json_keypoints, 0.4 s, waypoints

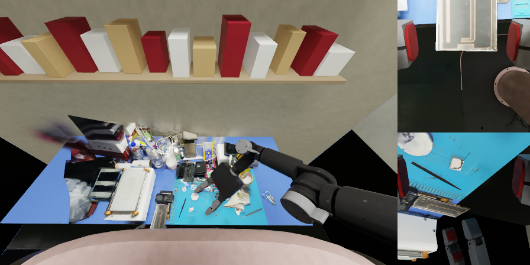R 293 -22 77, -29 56 -78, -88 -47 0, 106. L 166 232 48, 35 -3 -93, -9 -100 0, 95. Base. Camera 79 0 903, 66 0 -75, 0 -100 0
{"right": {"points": [328.7, -88.2, 170.2, 349.1, 7.9, 76.9, 237.7, -51.0, 76.9]}, "left": {"points": [123.9, 236.1, 159.8, 161.0, 174.7, 47.6, 171.9, 289.6, 47.7]}, "base": [0.0, 0.0, 0.000]}

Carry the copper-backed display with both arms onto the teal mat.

{"right": {"points": [328.6, -88.4, 170.2, 349.0, 7.7, 76.9, 237.7, -51.2, 76.9]}, "left": {"points": [124.5, 236.5, 143.8, 162.4, 174.9, 32.0, 172.4, 289.8, 31.6]}}
